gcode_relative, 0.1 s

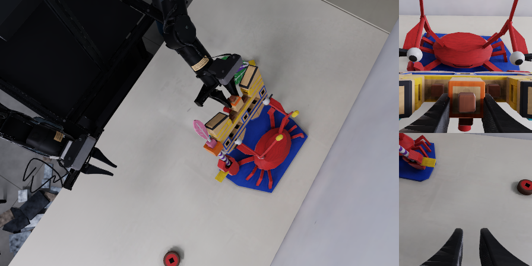R 223 -267 227, 79 11 -60, 15 -99 3, 15. L 382 70 211, 77 -7 -64, -4 -100 6, 31. Camera 453 -195 964, -12 18 -98, 84 55 0

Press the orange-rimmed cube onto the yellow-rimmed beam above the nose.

T1 G91 G1 X0.0 Y0.0 Z0.0 A0.0 B0.0 C0.0 S15.6
T2 G91 G1 X0.0 Y0.0 Z0.0 A0.0 B0.0 C0.0 S0.0
